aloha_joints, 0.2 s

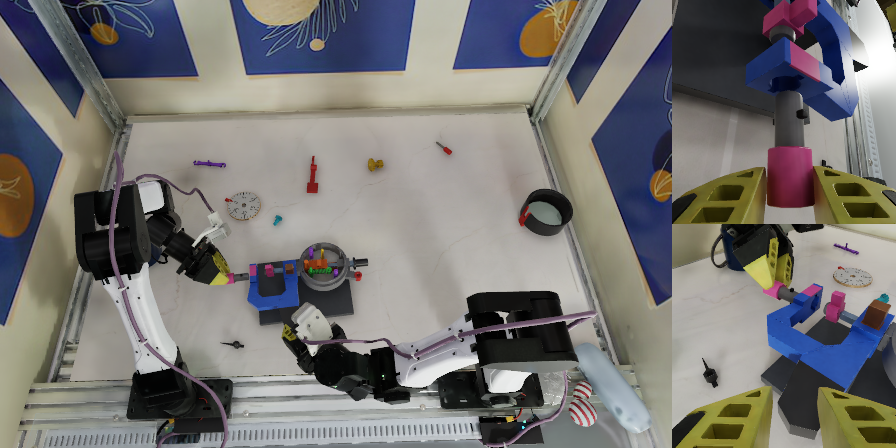R joints 91 93 31 37 43 18, 113 76 115, 68 66 -32, 70 -72 1, 22. L joints 10 124 74 -89 43 96, 236 229 68, -44 -76 -47, -69 -5 72, 22. Camera -175 -7 977, 51 0 -86, -3 -100 -1
[0.171, 2.161, 1.291, -1.559, 0.749, 1.674, 0.23, 1.585, 1.626, 0.541, 0.641, 0.758, 0.315, 0.23]

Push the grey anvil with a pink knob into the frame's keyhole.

[0.164, 2.126, 1.287, -1.532, 0.749, 1.642, 0.00, 1.585, 1.626, 0.541, 0.641, 0.758, 0.315, 0.23]
